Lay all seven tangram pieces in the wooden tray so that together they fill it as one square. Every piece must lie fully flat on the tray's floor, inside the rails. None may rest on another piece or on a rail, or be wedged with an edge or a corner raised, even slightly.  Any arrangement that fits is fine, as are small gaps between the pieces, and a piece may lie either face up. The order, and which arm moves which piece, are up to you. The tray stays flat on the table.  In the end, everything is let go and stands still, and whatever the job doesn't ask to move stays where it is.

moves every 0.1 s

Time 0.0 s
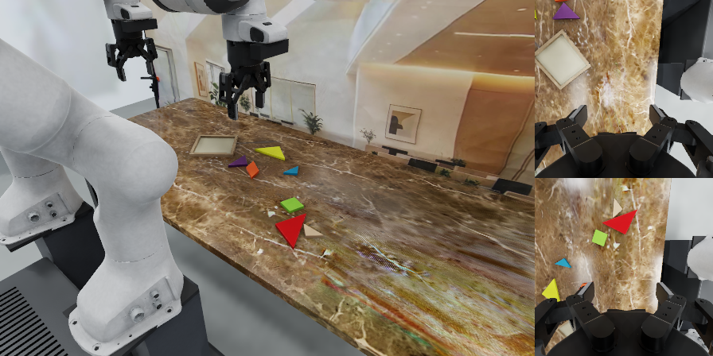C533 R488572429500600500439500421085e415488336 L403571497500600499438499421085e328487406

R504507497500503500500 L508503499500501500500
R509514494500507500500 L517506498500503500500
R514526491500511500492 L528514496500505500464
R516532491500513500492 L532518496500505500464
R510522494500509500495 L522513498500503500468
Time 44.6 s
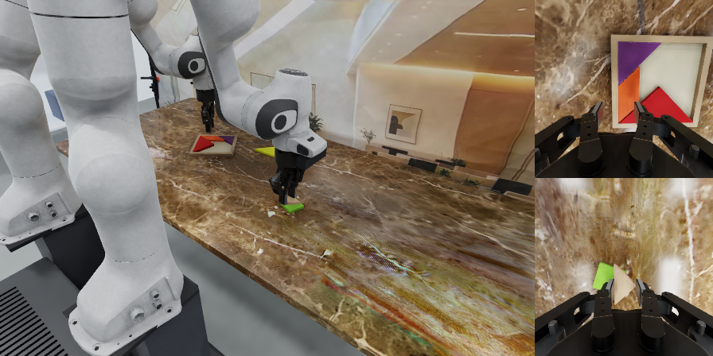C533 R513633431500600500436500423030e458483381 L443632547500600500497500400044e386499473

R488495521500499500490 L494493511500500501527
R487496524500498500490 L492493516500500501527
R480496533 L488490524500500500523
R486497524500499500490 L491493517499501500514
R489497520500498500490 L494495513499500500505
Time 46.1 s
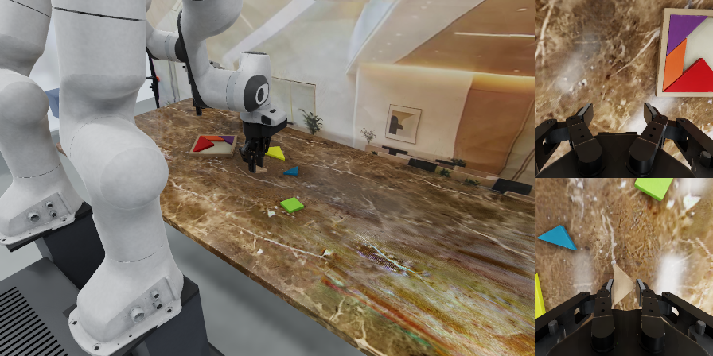C533 R490631470499600500445500417030e459487393 L431625570500600500497500400070e382502480

R486498523 L494498512
R489498520500499500490 L496498510
R488498524500498499490 L496499510
R480499533500497500490 L493498514
R480499533499497500490 L493499514
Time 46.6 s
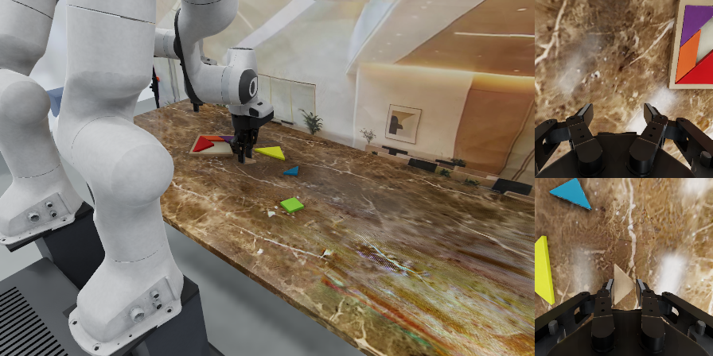C533 R481631483499600500448500414030e460490400 L428624577500600500497500400070e381504483

R484499530 L496500512
R487499527500498499490 L497500510
R484499528500497500490 L496501510
R484498529500497500490 L495501510
R487498525 L497501508
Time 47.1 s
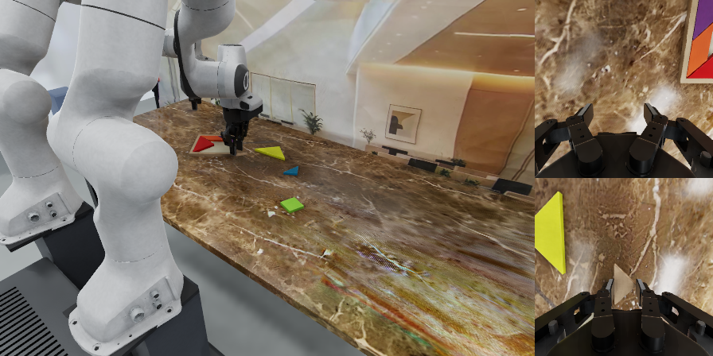C533 R472632498499600500452500412030e461495408 L425624582499600500497500400070e381507485

R486499526500497500490 L498503507
R486500527500496499490 L498503506
R489499522 L498503505
R487499522499498500490 L499501502
R488498523499497500490
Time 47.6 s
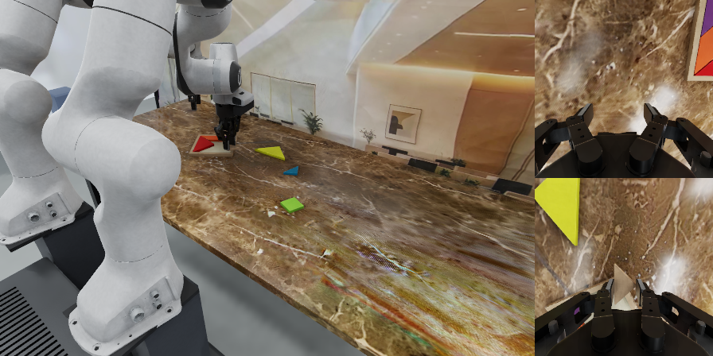C533 R466633509500600500457500410030e460500415 L424625584499600500497500400070e381508487

R484500530500496500490
R483501529500496500490
R487500524500496500490
R490499523500496500490
R489500522500496500490
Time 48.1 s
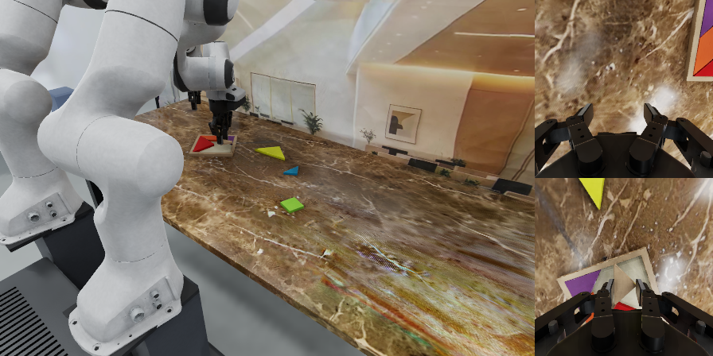C533 R458634522499600500464500407030e460507422 L424625584500600499497499400070e381508487

R490500518500496500490
R495499511
R497497509500498500490
R497498508500498499490
R495498509500498500490
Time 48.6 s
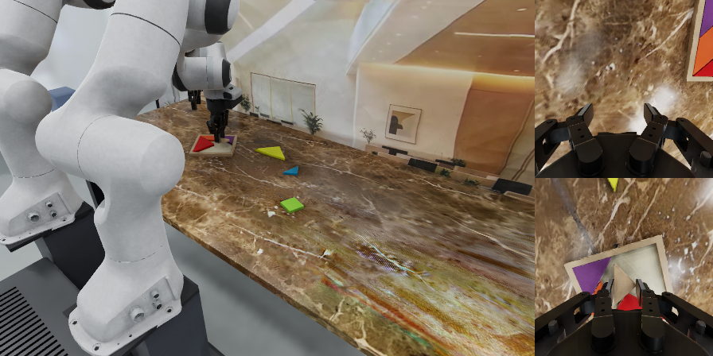C533 R455636528500600500468500405030e459511426 L424625584500600499497499400070e381508487

R496498506
R499497505500498500490
R498498506500497500490
R496498507500497500490
R496499506
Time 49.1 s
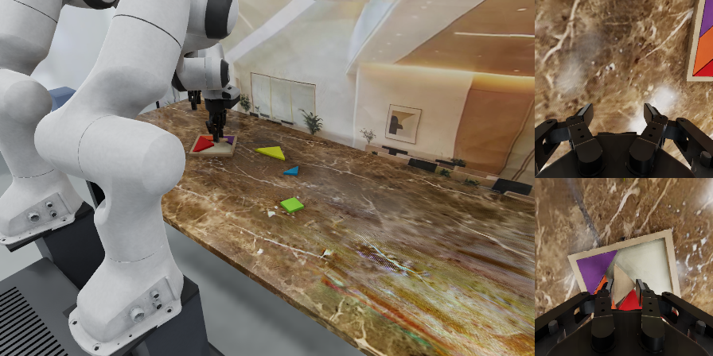C533 R453637530500600500471500404030e458514428 L424625584500600499497499400070e381508487

R498498505500498500490
R499497503
R499496502
R500496501
R500496500
R500496500
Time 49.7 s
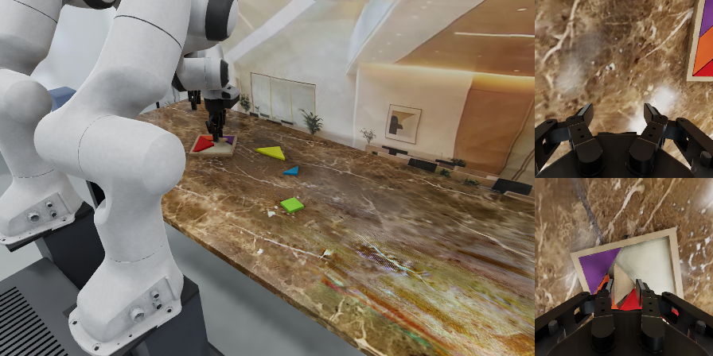C533 R453637531500600500473500404030e458514429 L424625584500600499497499400070e381508487

R500496500
R499498500
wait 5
R500502500
R499505499
R499507499
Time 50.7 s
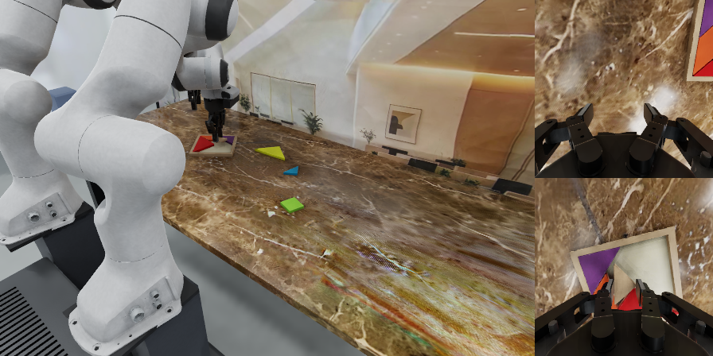C533 R452637531500600500473500404030e458514429 L424625584500600499497499400070e381508487

R500508500
R498505503500495500490
R496502505500490499490
R495500505500491499490
R497500503499492499490
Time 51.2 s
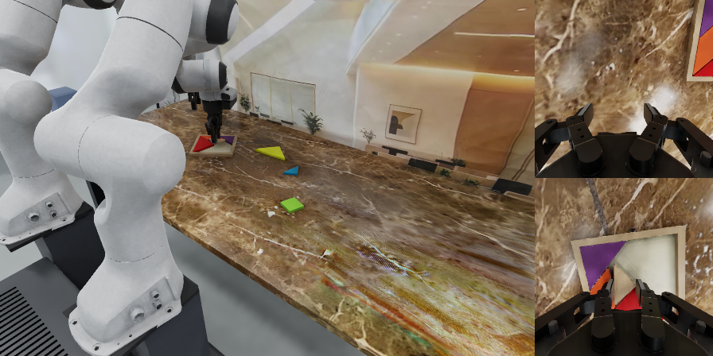C533 R450639532500600500484500401030e458516430 L424625584500600499497499400070e381508487

R498501503500490500490
R497501504500492500490
R497500504500494500490
R498500502500496500490
R499500502500498500490
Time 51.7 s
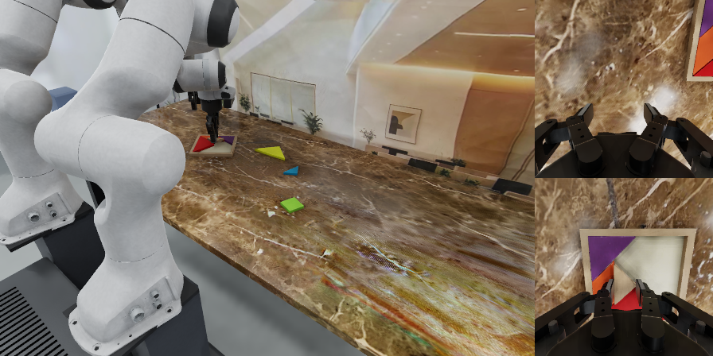C533 R449639534499600500496500400030e459517431 L424625584500600499497499400070e381508487

hold
hold
hold
hold
R501501500500500499514
R500500500500500499512
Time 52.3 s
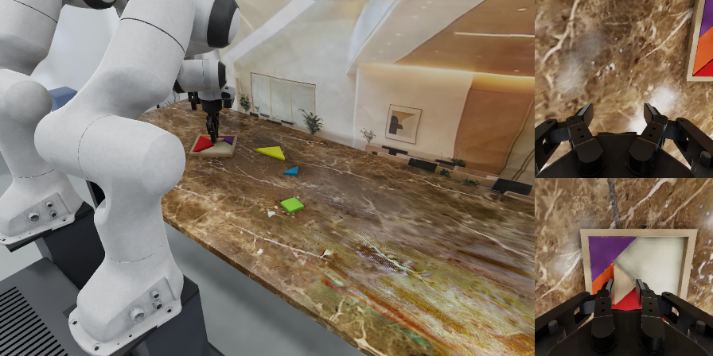C533 R449639534500600500496500400034e459517431 L424625584500600499497499400070e381508487

R500500500500500500512
R500500500500500500505
R501496500
R500491500
R507488489499499500500
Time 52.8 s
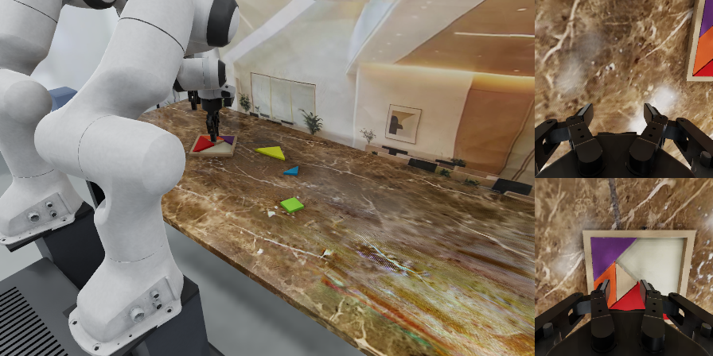C533 R450637534500600500496500400043e459516430 L424625584500600499497499400070e381508487

R513488478499497500500
R520493469500496501520
R520495469501496501520
R516496473501497501516
R516496474500497500507
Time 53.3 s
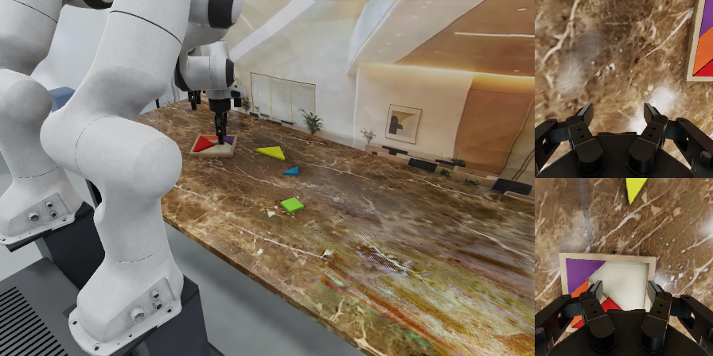C533 R459633520500600499502499400062e462507421 L424625584500600499497499400070e381508487

R517496472500497500500
R520497468500497500500
R513497478
R512498478501497501500
R514498476500496501500
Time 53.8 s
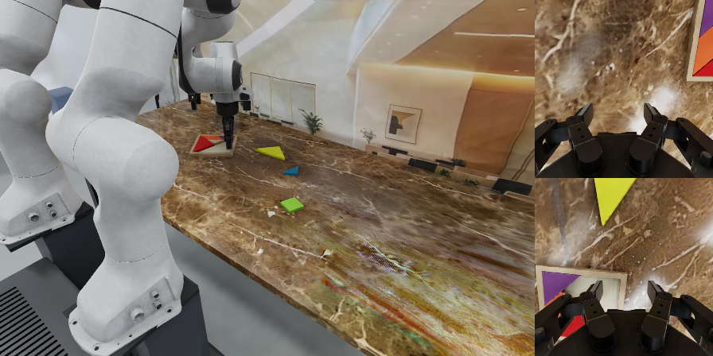C533 R467632508500600499508499400062e464500413 L424625584500600499497499400070e381508487

R521498467500497500500
R516497477
R510498480501498500500
R513499476500497501500
R522499467500497501500
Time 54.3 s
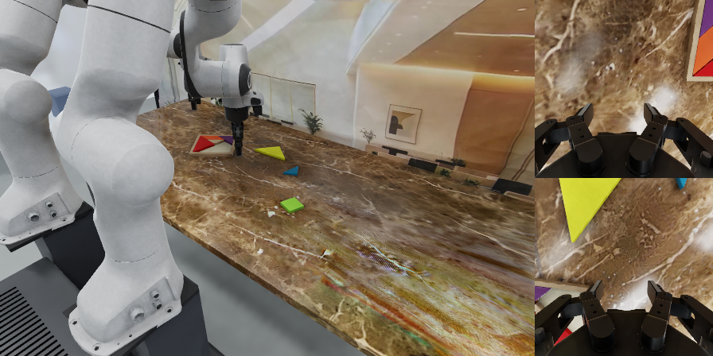C533 R477632495500600499512499401062e464495406 L424625584500600499497499400070e381508487

R516499477
R511499480501497500500
R512499477501496500500
R521498468501496500500
R522499468501496500500
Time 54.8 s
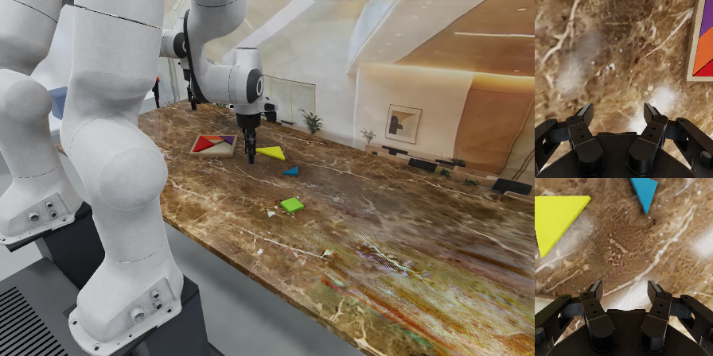C533 R487631482500600500518500402062e464491398 L424625584500600499497499400070e381508487

R518499471500496500500
R515499474500497500500
R518499473500497500500
R518500472501496501500
R515501476501497501500
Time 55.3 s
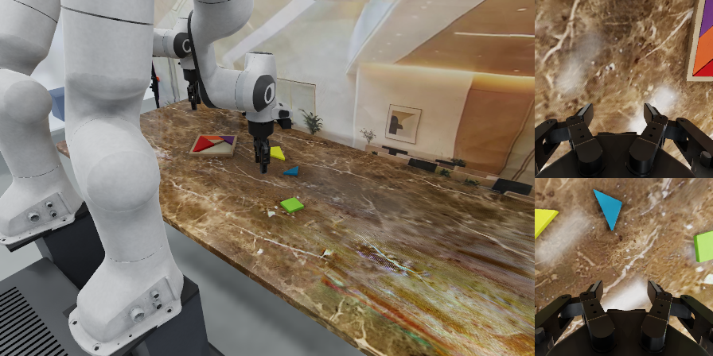C533 R496631468500600499524500403062e464488392 L424625584500600499497499400070e381508487

R515500476501496500500
R515500475500495500500
R513500480
R515501479500497500500
R514501478500495500500
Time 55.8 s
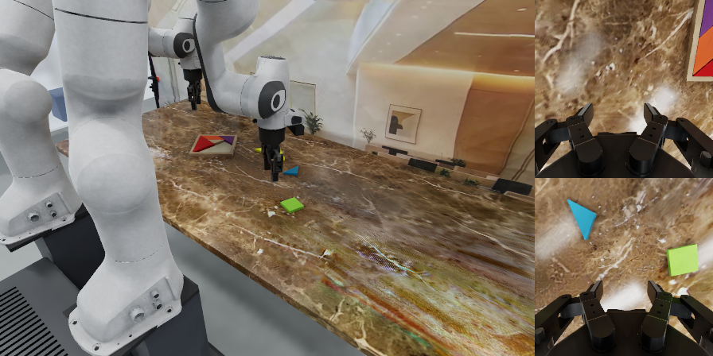C533 R503632457499600499531499405062e463487387 L424625584500600499497499400070e381508487

R518501471500495500500
R519501472501495499500
R514502478501495500500
R513502479500495500500
R513502480500495500500
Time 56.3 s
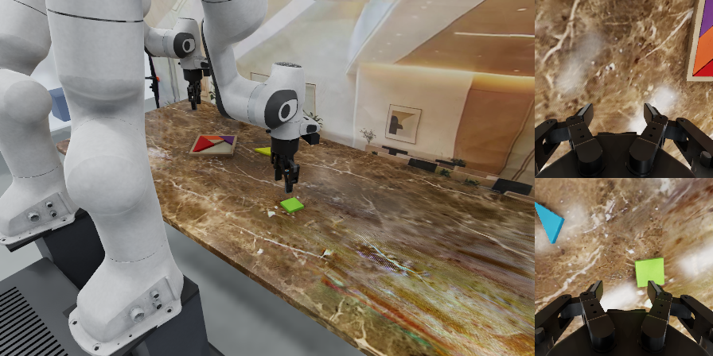C533 R512633445499600499539500408062e464486384 L424625584500600499497499400070e381508487

R511501484500495500500
R506501490500497500500
R505501492500497500500
R505501492500496499500
R505501491501497499500
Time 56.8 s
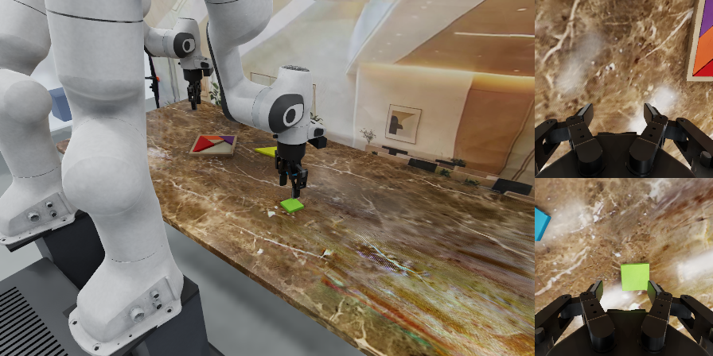C533 R516634440500600499545500411062e465486382 L424625584500600499497499400070e381508487

R504501493
R502501495500498500500
R503501495500497500500
R504501494500496500500
R504502494
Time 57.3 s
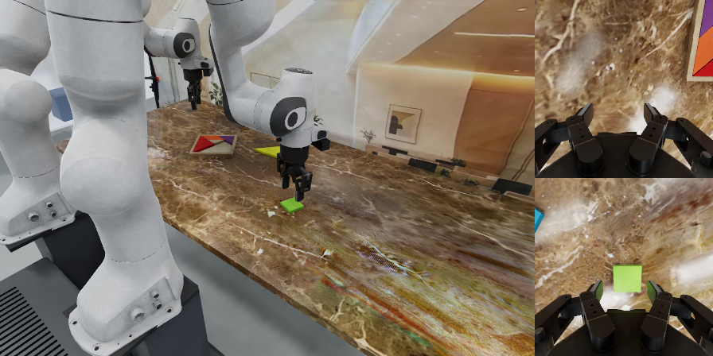C533 R517634437500600500549500413062e465486382 L424625584500600499497499400070e381508487

R502502496
R501502498
R501501498
hold
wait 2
R500505499
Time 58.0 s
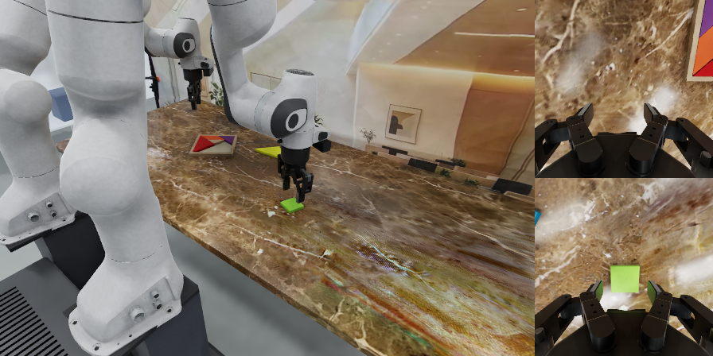C533 R518635436500600500550500413062e466486381 L424625584500600499497499400070e381508487

R499510499
R499509500
R500507501
R501505500
R500507500
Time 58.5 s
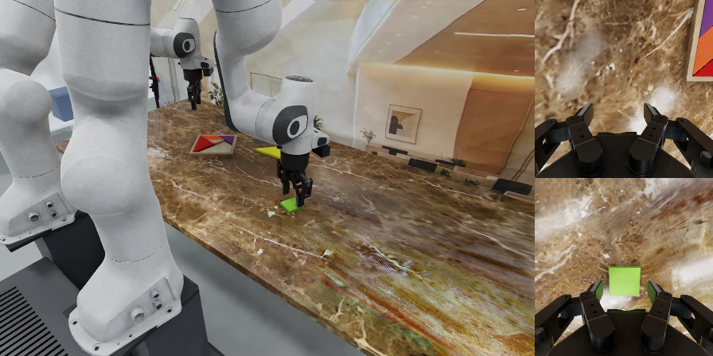C533 R517639436500600500550500413062e469487382 L424625584500600499497499400070e381508487

R500506500
R501505501
R501505501
R500505501
R500503500
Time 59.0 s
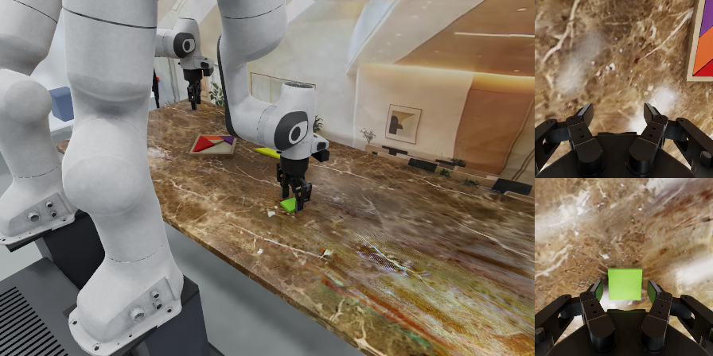C533 R517641436500600500550500413062e472489384 L424625584500600499497499400070e381508487

R501501500
R500501500500500500460
R500501501500500500460
R500500501500500500460
R500500501500500500460
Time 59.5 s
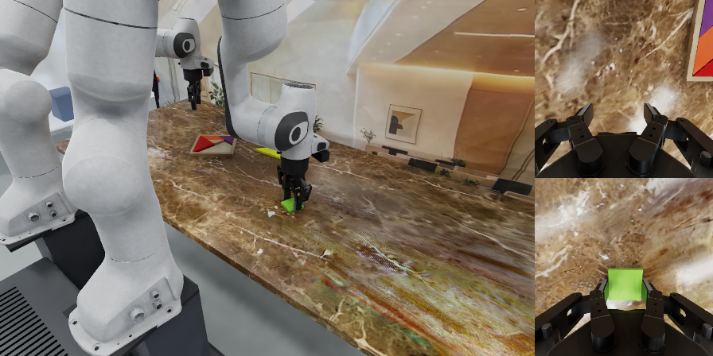C533 R517642436500600500550500413045e472489384 L424625584500600499497499400070e381508487

R500500500500500500460
R500500500500500500460
R500493500500500500460
R500485500
R493481509
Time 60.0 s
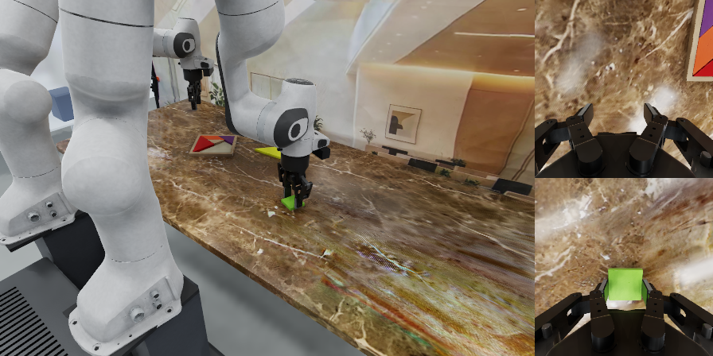C533 R518638437500600500550500413045e470488383 L424625584500600499497499400070e381508487

R486482518499499500490
R479489528
R480492530500499500490
R484493525
R483495524500499501490
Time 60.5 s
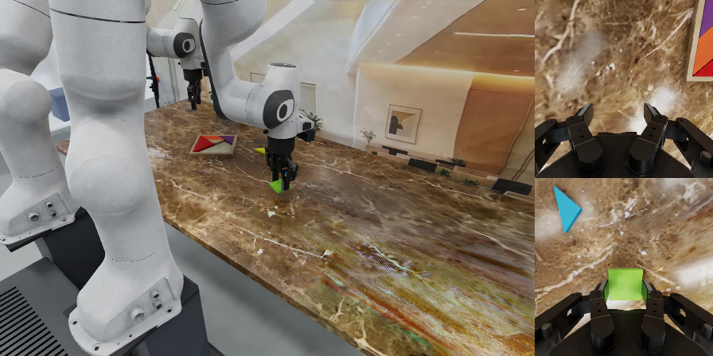C533 R508633450500600500552500415045e464486385 L424625584500600499497499400070e381508487

R482496527
R480496531500499500490
R486498522
R488498519499499500490
R486499523
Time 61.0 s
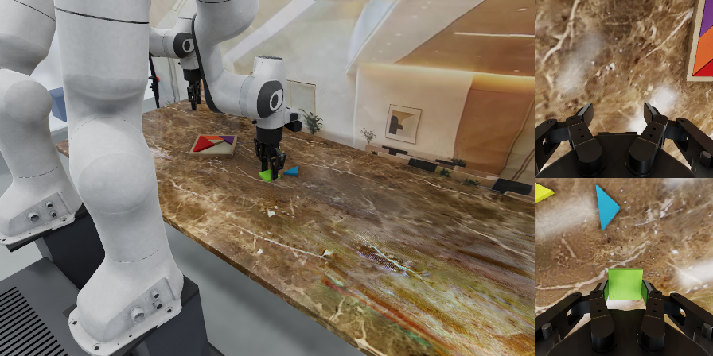C533 R500632462500600500554500416045e464487389 L424625584500600499497499400070e381508487

R479498533500498500490
R484498523
R488499519
R487500523499499500490
R479500533
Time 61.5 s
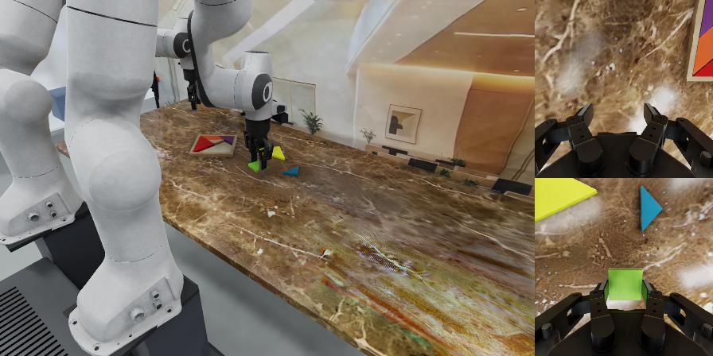C533 R491632476500600500556500417045e465490395 L424625584500600499497499400070e381508487

R487499520
R491499517500499500490
R489500521
R480500530
R480500529499499500490
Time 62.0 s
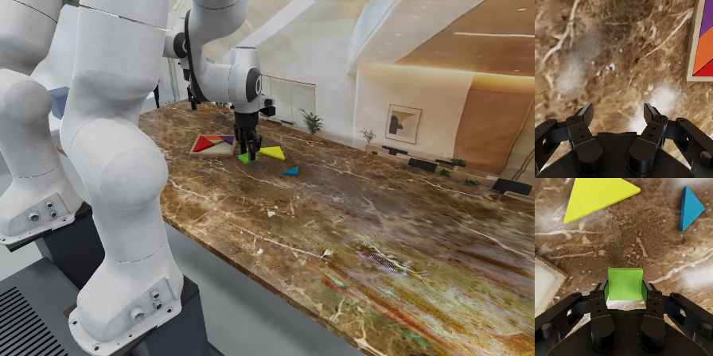C533 R483631488500600500558500418045e465493401 L424625584500600499497499400070e381508487

R484500527500498500490
R487501524
R484502525500499500490
R484501526499498499490
R488500522
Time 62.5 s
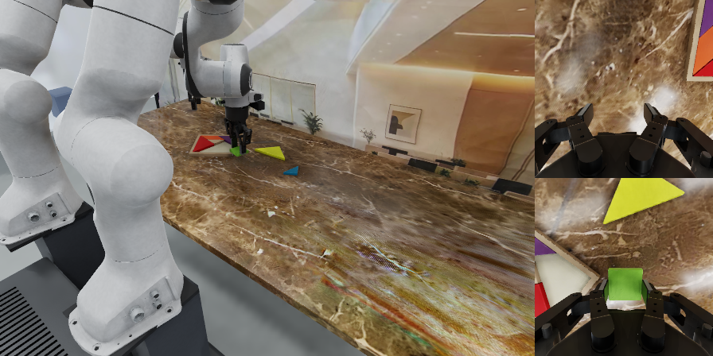C533 R474632501500600500560500420045e466498408 L424625584500600499497499400070e381508487

R487501522
R487502524500498500490
R482503529
R481503529500498500490
R487502524500498499490
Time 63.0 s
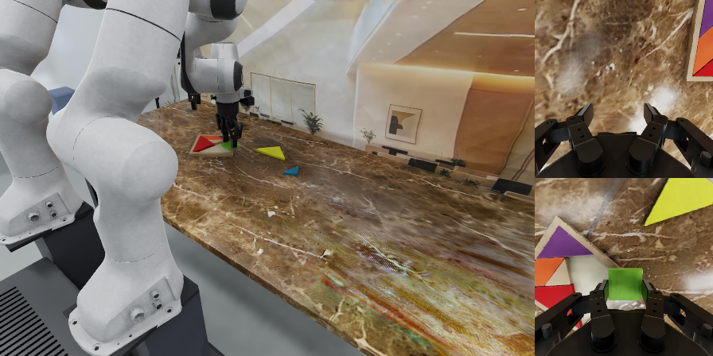C533 R466633514500600500563500422045e465504416 L424625584500600499497499400070e381508487

R488502522500498499490
R488503520499498500490
R490503518
R495502511500499500490
R496502509
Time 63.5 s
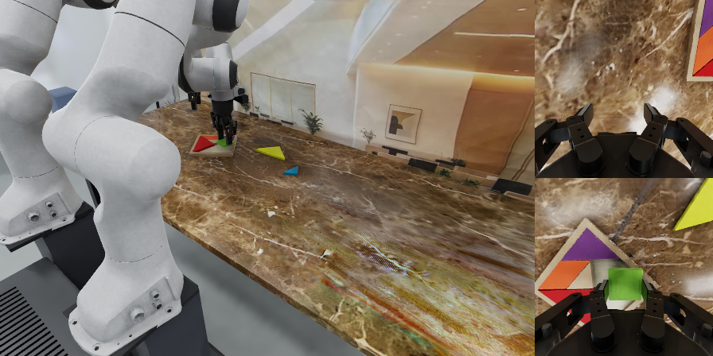C533 R461635522500600500565500424045e464509422 L424625584500600499497499400070e381508487

R495501508500498500490
R494501510
R496502508
R497501507500499499490
R497501506500498499490
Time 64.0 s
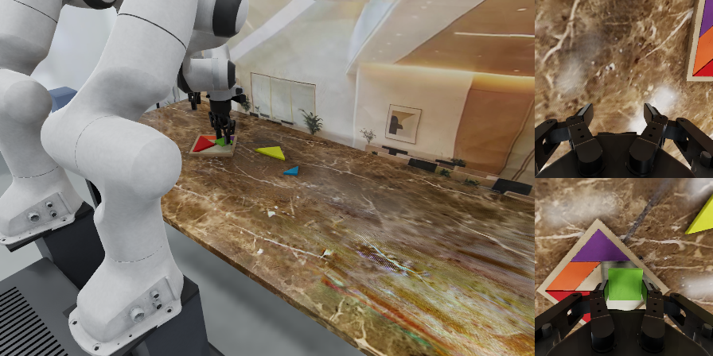C533 R458636525500600500567500426045e464511424 L424625584500600499497499400070e381508487

R497501505
R499501504
R500502504
R498501503
R498500502
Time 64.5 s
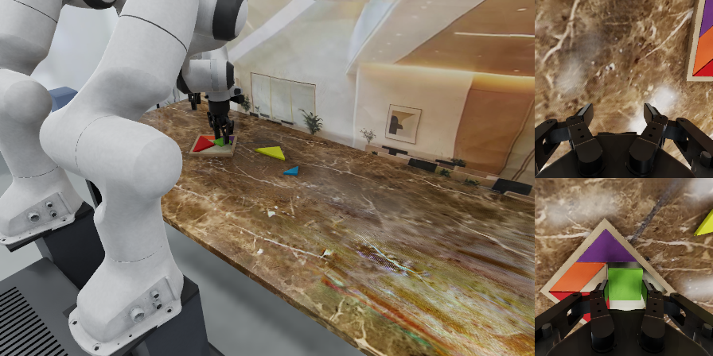C533 R457637527500600500568500427045e463513426 L424625584500600499497499400070e381508487

hold
R501498500
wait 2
R500501500
R500504499
R500506500
R500507500
R501504504
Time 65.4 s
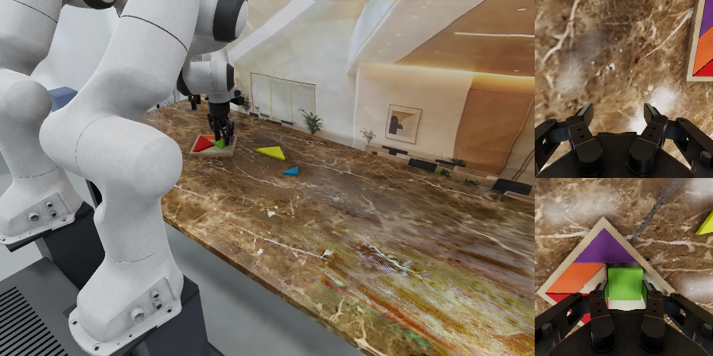C533 R457639527500600499568499426045e463514426 L424625584500600499497499400070e381508487

R501502506
R502500507
R501501504
R501501503
R500501503
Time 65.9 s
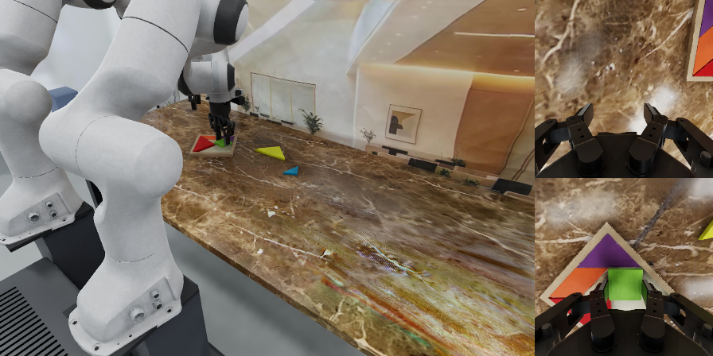C533 R458639529500600500568500426045e463515427 L424625584500600499497499400070e381508487

R500500502
hold
hold
hold
R501500500500499500514
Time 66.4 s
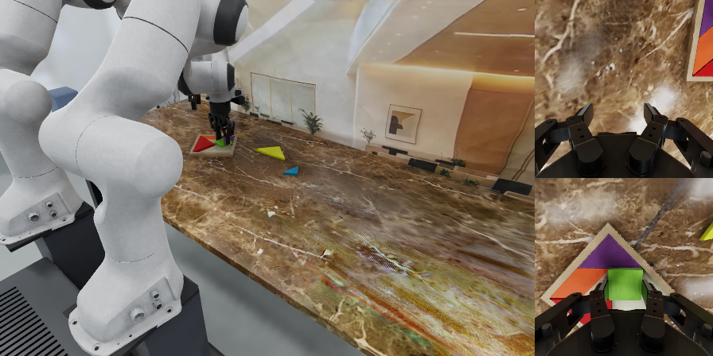C533 R457639529500600500568500427045e463515428 L424625584500600499497499400070e381508487

R501500500500500500513
R500500500500500500513
R500500500500500500506
R499496500
R500492500
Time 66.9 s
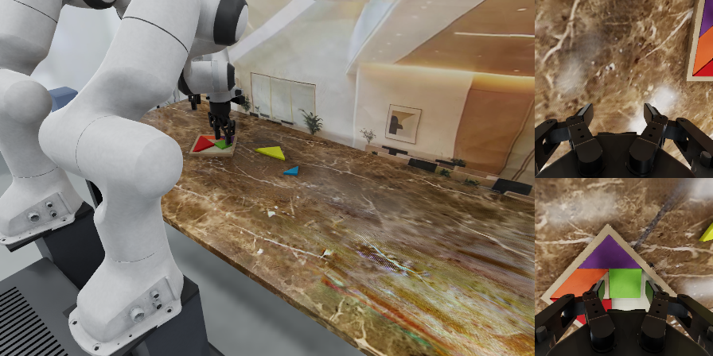C533 R458638529501600500568499427057e463515427 L424625584500600499497499400070e381508487

R509488492
R518487485
R527490477500501501490
R528493477500501501490
R522496480500500501494
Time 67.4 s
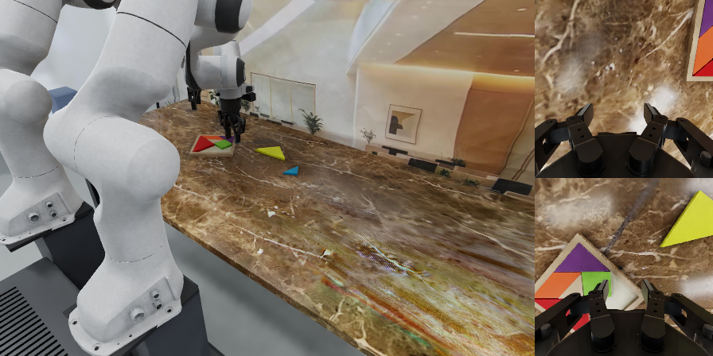C533 R469633521501600499567499426047e466509421 L424625584500600499497499400070e381508487

R522496481
R524496480
R526496478501501501500
R526497478
R525497478
